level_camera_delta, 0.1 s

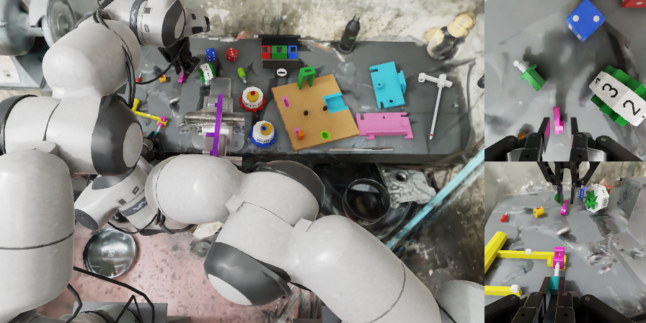R -255 903 463, 24 50 83, 96 -2 -26, 13. L -183 881 683, -1 100 -2, 87 0 -49, 27. Camera 922, 1 92 39, 100 -1 0

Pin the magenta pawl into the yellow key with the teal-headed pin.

R500500500500500500487 L500512511503500500499
